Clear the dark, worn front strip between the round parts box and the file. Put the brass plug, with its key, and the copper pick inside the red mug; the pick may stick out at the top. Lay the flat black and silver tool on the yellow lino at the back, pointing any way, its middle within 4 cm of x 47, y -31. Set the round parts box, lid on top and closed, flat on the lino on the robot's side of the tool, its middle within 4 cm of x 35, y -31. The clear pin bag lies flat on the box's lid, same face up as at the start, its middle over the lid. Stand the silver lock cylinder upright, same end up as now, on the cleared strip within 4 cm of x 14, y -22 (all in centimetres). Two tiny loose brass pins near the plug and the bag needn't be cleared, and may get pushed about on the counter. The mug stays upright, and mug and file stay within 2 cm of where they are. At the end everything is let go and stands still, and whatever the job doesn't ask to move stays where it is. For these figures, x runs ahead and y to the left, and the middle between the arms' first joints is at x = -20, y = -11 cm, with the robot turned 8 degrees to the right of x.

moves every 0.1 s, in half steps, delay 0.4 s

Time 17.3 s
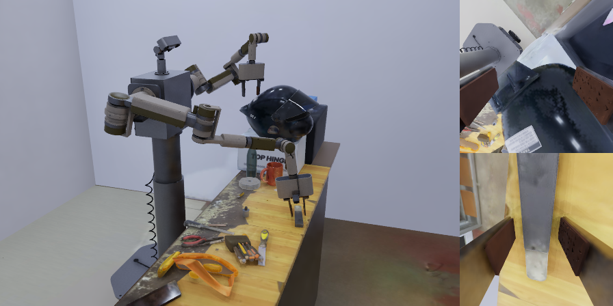C520 R571712640518598497402518512047 L529617811498600500590501544084

R477428524494512507481
R458442537489520511481
R478468526493512505493
R498490511
hold
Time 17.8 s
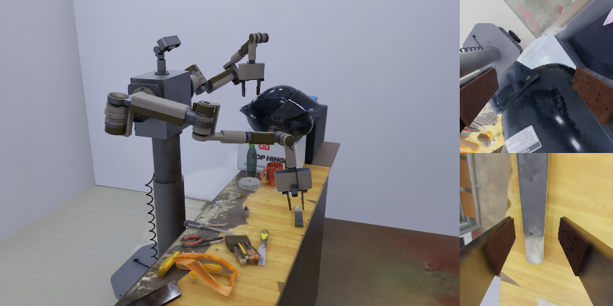C520 R568704643515599494402515516041 L529617811498600500590501544084

hold
hold
R494504507499500503500
R473512531498504507500
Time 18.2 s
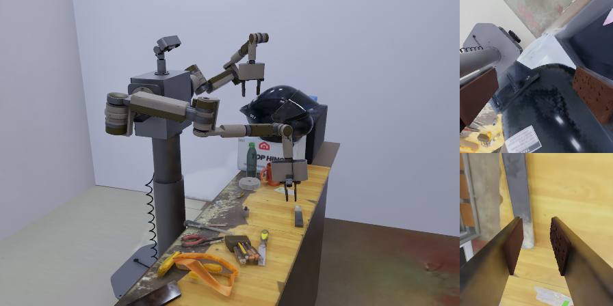C520 R563698647510599490403512522029 L529617811498600500590501544084

R449524564499508509500
R427532590499510513500
R410532600495514515500
R398528609492516514500
R389524613490514514500
R388516606490514512500
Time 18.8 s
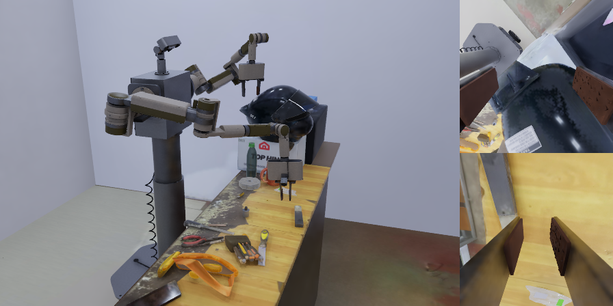C520 R554702658503599488404506528029 L529617811498600500590501544084

R391508597488514509500
R404502581489512506500
R418498567491510504500
R439496549492506501500
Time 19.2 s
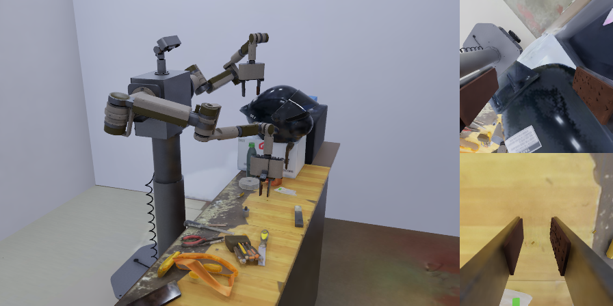C520 R534706678492598482408500539029 L529617811498600500590501544084

R464498529
R487500511
hold
hold
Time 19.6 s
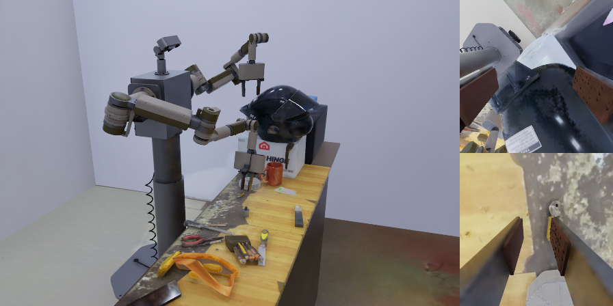C520 R513706694486596474412500548029 L529617811498600500590501544084

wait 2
R500512500502504499500
R500524500504508499500
R499530498504508499500
R500528500503508497500
R500528500505508496500
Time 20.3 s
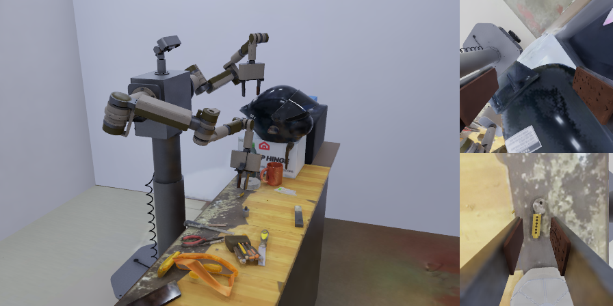C520 R511707696486596475413500549029 L529617811498600500590501544084

R499522498
R499508498500500500471
R500502500500500500471
R500500500500500500489
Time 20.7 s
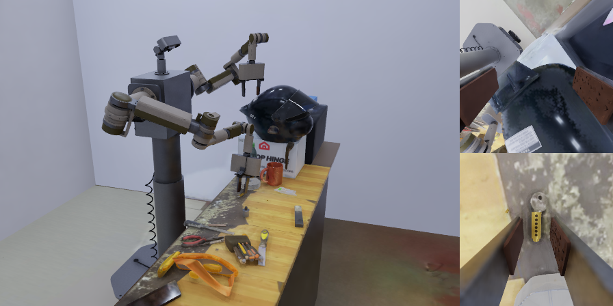C520 R512713696487597479416501554029 L529617811498600500590501544084

R500500500500500500489
R500500500500500500489
R509460507504502499490
R518422514509502495490
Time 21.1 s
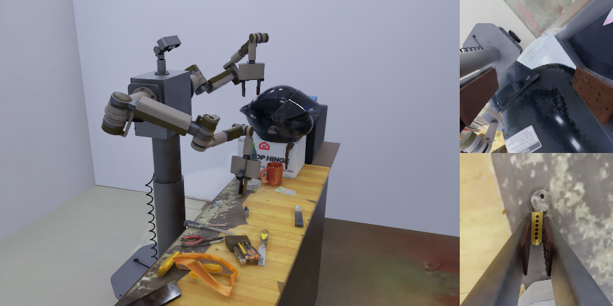C520 R511714696487597479416501554012 L529617811498600500590501544084

R543422529516504485490
R559432544522508479490
R563436547524508478490
R562438545525508480490
R562438545525508480490
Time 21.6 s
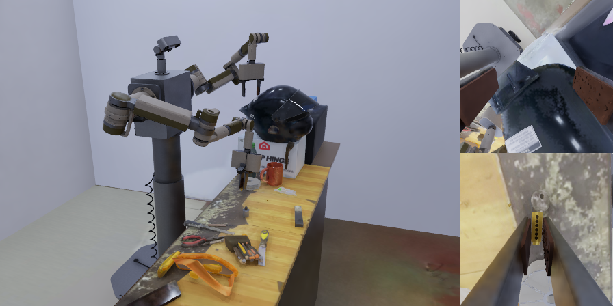C520 R515703701492599487417500556012 L529617811498600500590501544084

R564436544522508479490
R562438545522510479490
R560438546525508480490
R533464524513504489490
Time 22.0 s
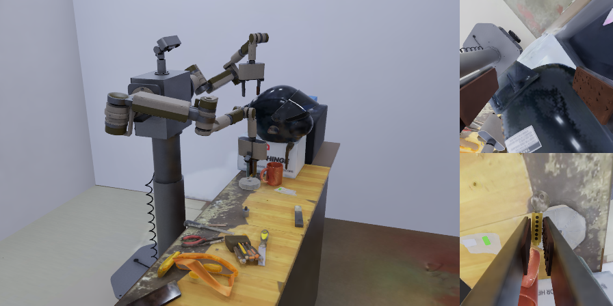C520 R527692711505600504421502561012 L529617811498600500590501544084

R510490503
hold
hold
R520500520505502496490
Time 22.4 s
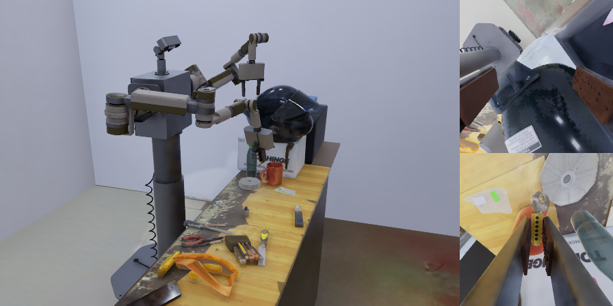C520 R540678721521596520425503566012 L529617811498600500590501544084

R568502560518506487490
R599502587525508480490
R577500567520506484490
R528500530509502495490
R502502506
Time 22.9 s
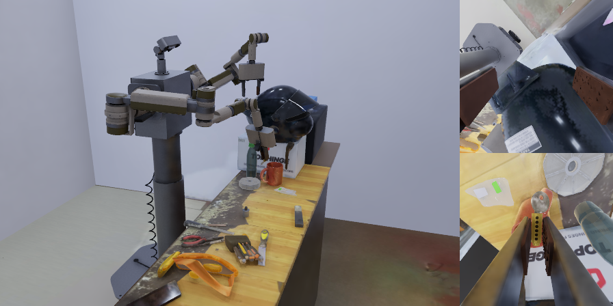C520 R547678727526593526427502568012 L529617811498600500590501544084

hold
hold
hold
R500510500
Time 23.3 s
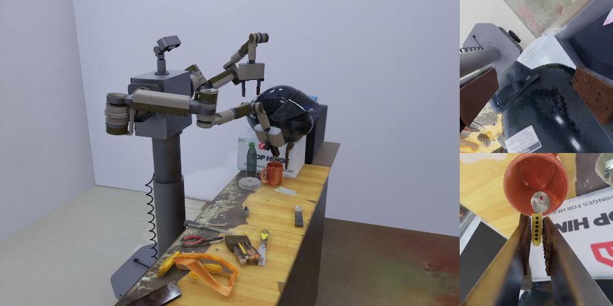C520 R557678735533588533429501570011 L529617811498600500590501544084

R500522500
R500528500
R501530502
R501530502
R498524501
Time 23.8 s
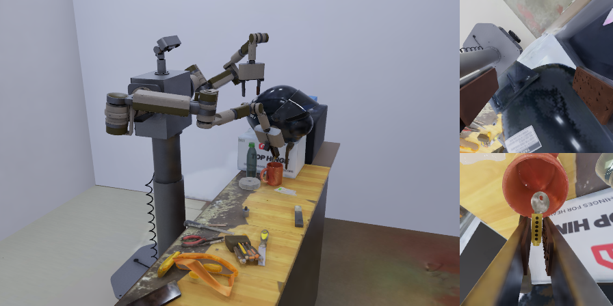C520 R557680735533588533429501570011 L529617811498600500590501544084

R498524501
R500528500
R500530500
R499528503
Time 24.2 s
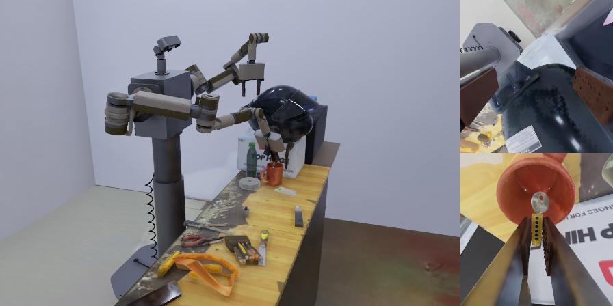C520 R557686735533588533429501570011 L529617811498600500590501544084

R499528503
R498524501
R500524500
R501528502
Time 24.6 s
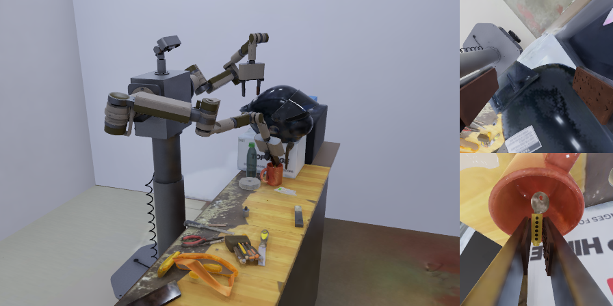C520 R558692735533588533429501570011 L529617811498600500590501544084

R498530501
R498528501
R501528502
R501524502
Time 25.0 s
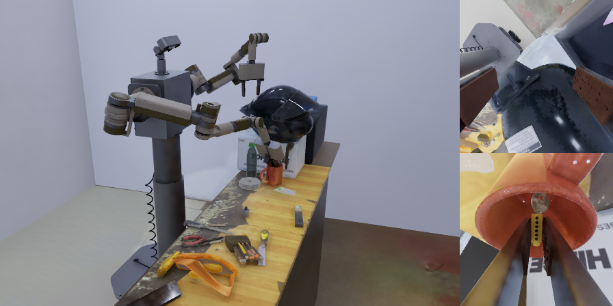C520 R558698735533588533429501570011 L529617811498600500590501544084

R498512501500500500514
R498502501500500500507
hold
hold
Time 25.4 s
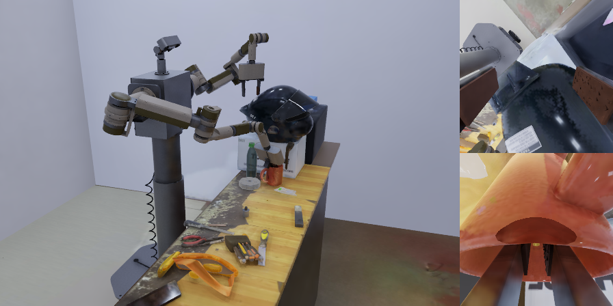C520 R558703735533588533429501570011 L529617811498600500590501544084

hold
hold
hold
R493460494
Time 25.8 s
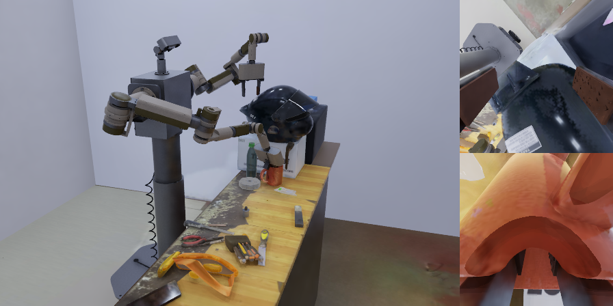C520 R558704735533588533429501570019 L529617811498600500590501544084

R489420487
R487406488499496498500
R485404489
R462420501494486496538
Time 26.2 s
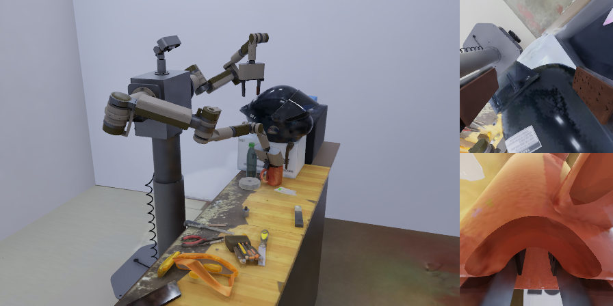C520 R556701736532589533428500570019 L529617811498600500590501544084

R442434516489472493538
R466464511494484496518
R494490502
hold
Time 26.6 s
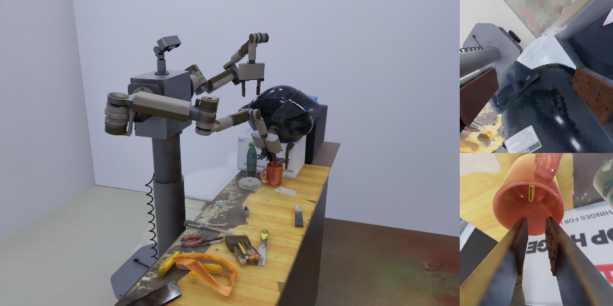C520 R552684734532589533426501567029 L529617811498600500590501544084

hold
hold
hold
R483516500496490500500
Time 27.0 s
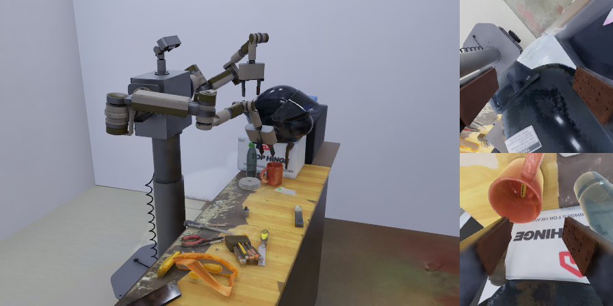C520 R546677736531589533420506560057 L529617811498600500590501544084

R438552504488470496500
R391584511482450492500
R370590513481442490500
R375572515486446490500
R415544513492466495500
R467516504497488499500
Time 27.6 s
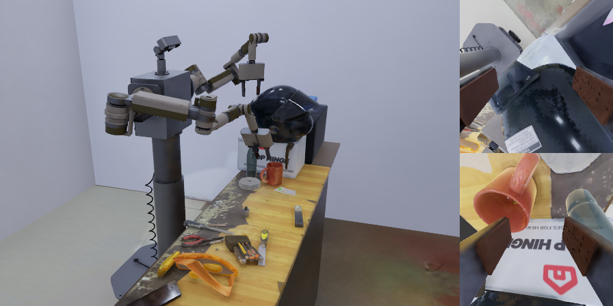C520 R537684737529590532412512546057 L529617811498600500590501544084

R493504503
hold
hold
hold
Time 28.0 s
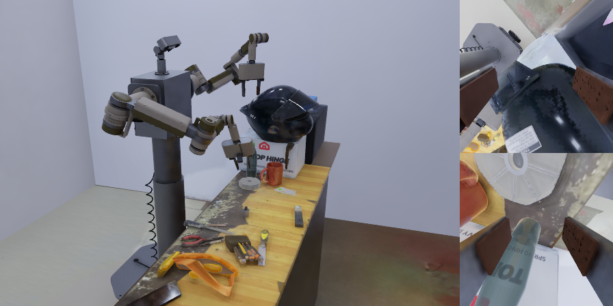C520 R516697739524592532403520514057 L529617811498600500590501544084

hold
R516510509
R545528528
R546532532
R520516518
R502504506
hold
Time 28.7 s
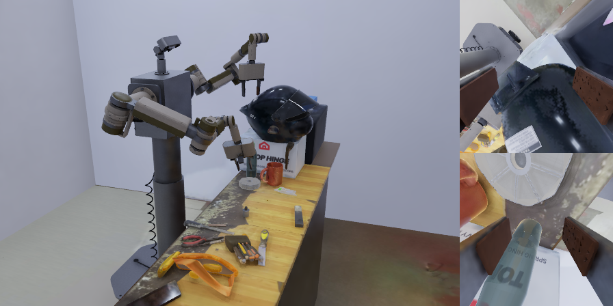C520 R519699740524592531403520513057 L529617811498600500590501544084

hold
hold
R495510498491488499510
R489520493483478500510
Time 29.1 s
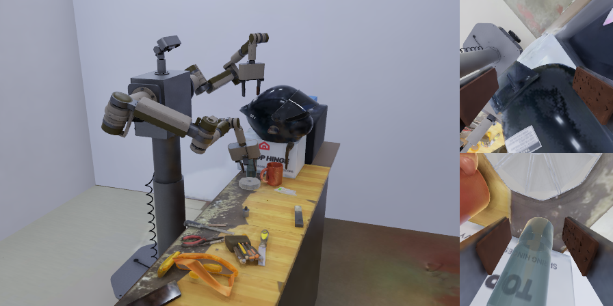C520 R524702743524592531403520514057 L529617811498600500590501544084

R491514499489486500500
R497514497496494500500
R498522488
R498524484498498501500
R498524484
R499524485498498501500
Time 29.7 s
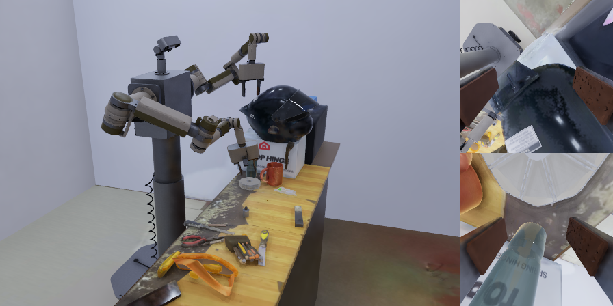C520 R522705742521594526402521501066 L529617811498600500590501544084

R498516490
R498506484
R499502475
R499502470500498500500
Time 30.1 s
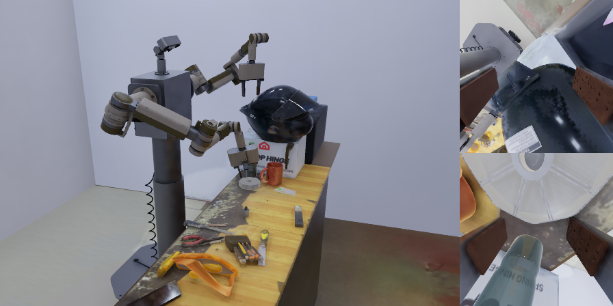C520 R522711739520595525402521499066 L529617811498600500590501544084

R499500470
R499500470
R499500470
R498500471
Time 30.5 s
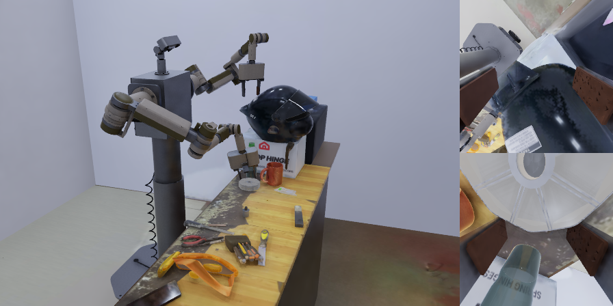C520 R521712735520595525402521498066 L529617811498600500590501544084

R499500475
R501502474
R502500471
R501500470
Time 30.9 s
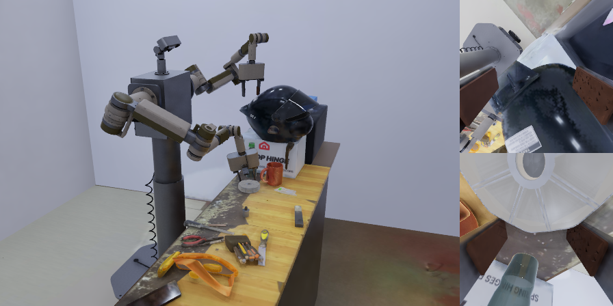C520 R521712729520595525402521498066 L529617811498600500590501544084

R501500470500498500500
R501502470
R502500471
R502500471
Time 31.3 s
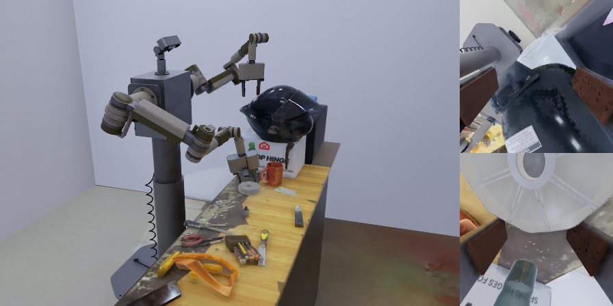C520 R521712724519595525402521498066 L529617811498600500590501544084

R503500473
R503500473
R504500471
R504500471
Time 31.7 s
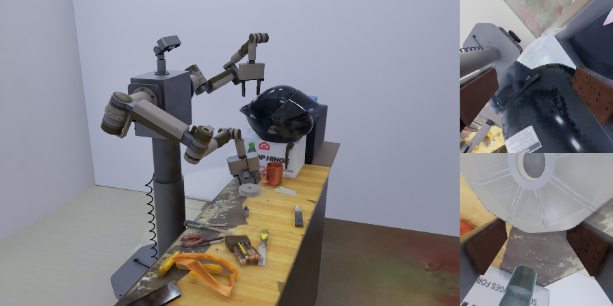C520 R521712717519595525402521497066 L529617811498600500590501544084

R504500471500498500500
R504500471
R506500470
R504500471
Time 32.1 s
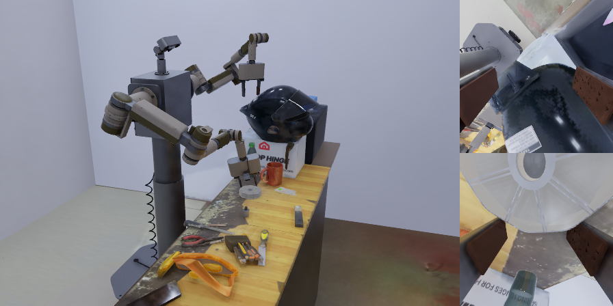C520 R522712711519595525402521497066 L529617811498600500590501544084

R503500475
R505500474
R507500474
R508500471
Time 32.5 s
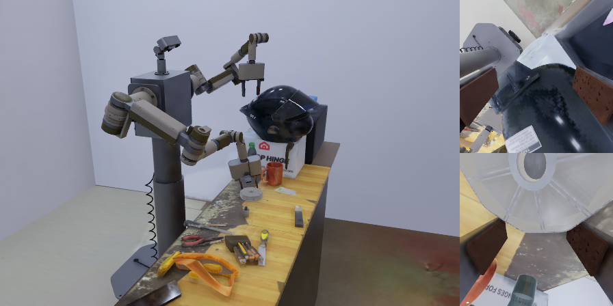C520 R522712706519595525402521496066 L529617811498600500590501544084

R508500471498498501500
R507500472
R508500471
R507500472
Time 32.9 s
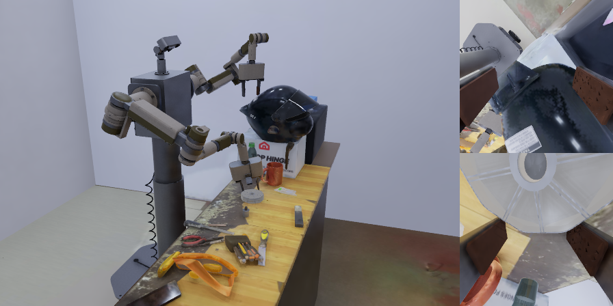C520 R524712700519595525402521496066 L529617811498600500590501544084

R505500474
R508500476
R510500475
R511500472
